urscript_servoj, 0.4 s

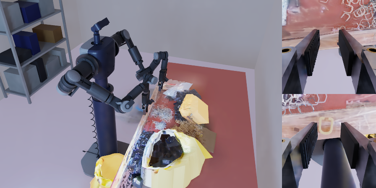R joints -40 106 31 -70 37 108 68, 359 36 50, -1 -1 -100, -4 -100 1, 31. L joints -121 -97 126 -111 -23 146 -47, 411 276 144, -10 6 -99, -8 -100 -5, 25. Camera 879 -1470 1319, -29 77 -56, 94 35 0
servoj([-0.6964, 1.8463, 0.5345, -1.2220, 0.6464, 1.8831, 1.1926]) # right
rq_move(150) # right
servoj([-2.1192, -1.6991, 2.1916, -1.9371, -0.3972, 2.5398, -0.8246]) # left
rq_move(169) # left

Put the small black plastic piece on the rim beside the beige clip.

servoj([-0.6358, 1.8131, 0.5340, -1.2498, 0.7178, 1.9036, 1.2089]) # right
rq_move(144) # right
rq_move(163) # left
